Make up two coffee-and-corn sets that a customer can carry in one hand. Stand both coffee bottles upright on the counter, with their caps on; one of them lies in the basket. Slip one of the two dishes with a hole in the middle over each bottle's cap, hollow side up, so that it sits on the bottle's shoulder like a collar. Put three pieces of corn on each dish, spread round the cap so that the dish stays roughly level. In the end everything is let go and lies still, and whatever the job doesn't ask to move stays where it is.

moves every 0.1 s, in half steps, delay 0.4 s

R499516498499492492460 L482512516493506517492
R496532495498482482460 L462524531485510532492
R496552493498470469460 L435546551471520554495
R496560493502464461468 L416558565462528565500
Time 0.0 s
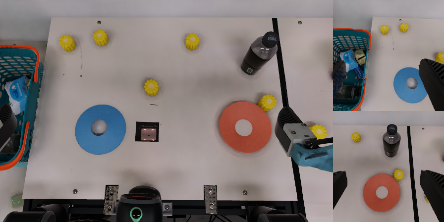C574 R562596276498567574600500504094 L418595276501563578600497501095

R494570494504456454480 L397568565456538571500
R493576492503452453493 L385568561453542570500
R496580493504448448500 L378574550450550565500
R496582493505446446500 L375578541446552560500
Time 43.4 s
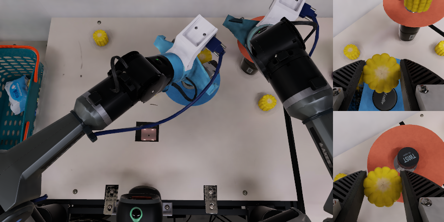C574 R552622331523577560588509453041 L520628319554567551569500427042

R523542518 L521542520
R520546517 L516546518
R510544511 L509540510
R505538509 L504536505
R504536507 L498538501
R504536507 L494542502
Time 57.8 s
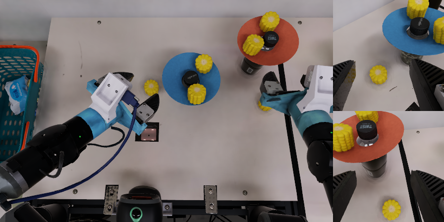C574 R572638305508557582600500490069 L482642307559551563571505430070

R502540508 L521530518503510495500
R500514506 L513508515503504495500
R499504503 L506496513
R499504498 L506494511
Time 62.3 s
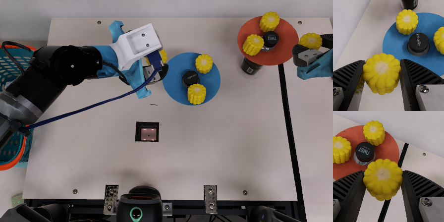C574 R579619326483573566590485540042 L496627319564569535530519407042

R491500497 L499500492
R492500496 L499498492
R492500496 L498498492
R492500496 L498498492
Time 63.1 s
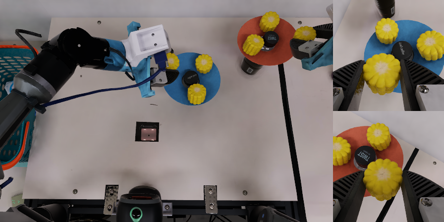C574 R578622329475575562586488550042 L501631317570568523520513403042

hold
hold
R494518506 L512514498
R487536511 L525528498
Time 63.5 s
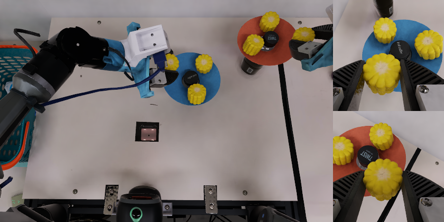C574 R578622329474575561585488551042 L501631317570568523519512403042

R487544511 L521536500
R490544509 L515544499
R496536506 L504544501
R497532505 L503540503
R497532505 L503538503
R497532505 L503540501
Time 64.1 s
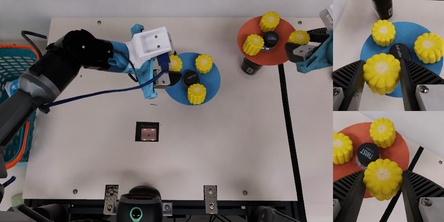C574 R577628329474575560586489551042 L503634316571567522519512403042

R497524505 L500532500
R497516503 L500524500
R496510501 L500516500
R496510501 L500514500
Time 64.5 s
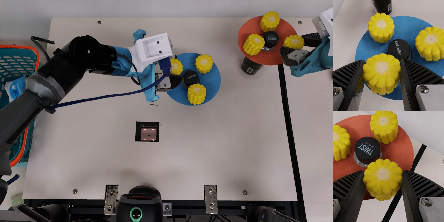C574 R577631329474575561586489550042 L504638317571567523519512403042

R496510499 L500514500
R496510501 L500514500
R496508499 L500512500
R496504499 L501508497
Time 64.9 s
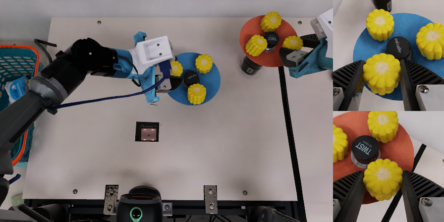C574 R577632330474575561586488550042 L504639317571567523519512403042

R497504499 L502504499
hold
hold
hold
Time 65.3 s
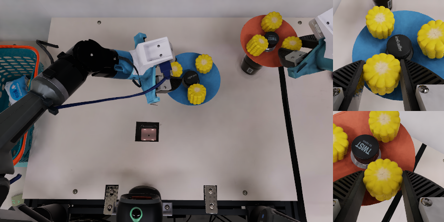C574 R577633330474575561586488550042 L503640317570567523520512403042

hold
hold
R500498500500498500515 L498500501500500500516
R500498500500498500515 L500500500500500500516
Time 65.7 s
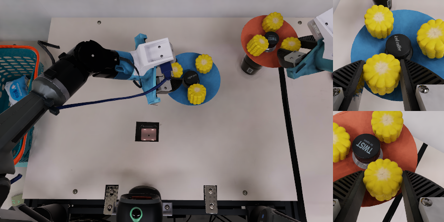C574 R577634330474575561586488550042 L504641317570568523520512403042

R500498500500498500513 L500500500500500500513
hold
hold
hold
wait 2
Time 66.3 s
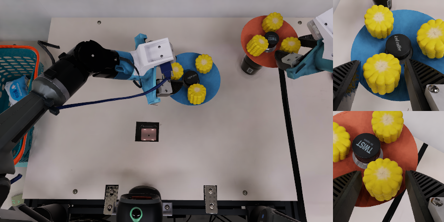C574 R577634330474575561585488551055 L504641317570568523520512403055

hold
R500476500 L500478500
R500454500500502500500 L500458500
R503430495501506502500 L494434494499496498500
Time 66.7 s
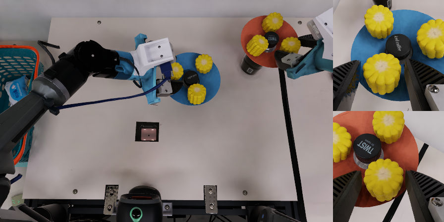C574 R576634330474575561585488551055 L504641317570568523520512403055

R506420487501508502500 L488418483497492497500
R504420448508528512500 L463422457492474488500
R503428413515546520500 L442432437487458481500
R506454401517554526500 L432458434487452479500
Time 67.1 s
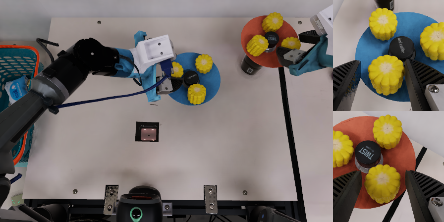C574 R576628330473575561585489551055 L503637318570567524522513403055

R509474413519552525500 L435476443489454478500
R510486448514536517500 L460486469493470485500
R512492477509522508500 L481488487497484490500
R511494496505512503500 L495490497499494496500
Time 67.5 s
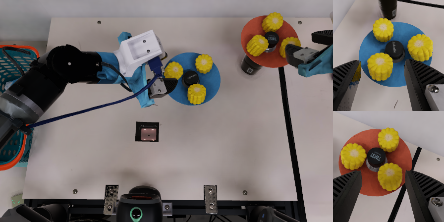C574 R575617319478569569593494535055 L496627309569564533539506408055

R513494500504508501500 L499492498
R510496499504506501500 L499492498
R510496499504506499500 L499492498
R508496499502506499500 L497494499
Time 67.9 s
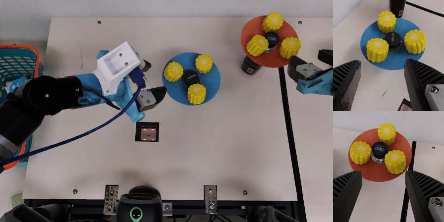C574 R575616313483565574597500523055 L491626305568562540550501413055

R506498500 L498496501
hold
hold
hold
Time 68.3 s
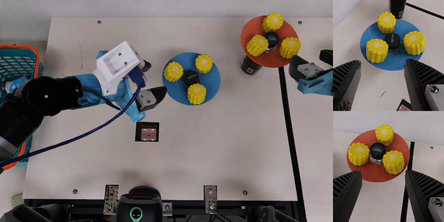C574 R576615313484563576598500520055 L491625305568561540550500414055

hold
hold
hold
hold
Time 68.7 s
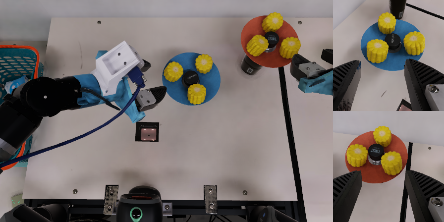C574 R576615313485563576598500519055 L491625305568561540551500414055

hold
hold
hold
hold
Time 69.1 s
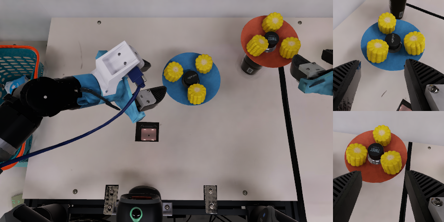C574 R576615313485564576598500519055 L491625305568561540551500414055

hold
hold
hold
hold
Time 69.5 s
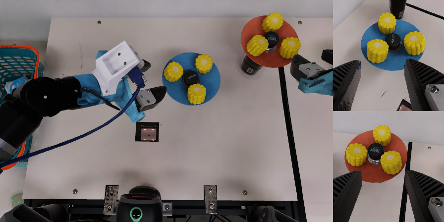C574 R576615313485564576598500519055 L491625305568561540551500414055

hold
hold
hold
hold
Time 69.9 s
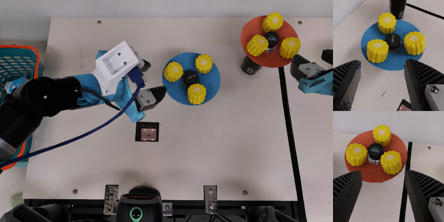C574 R576615313485564576598500519055 L491625305568561540551500414055

done
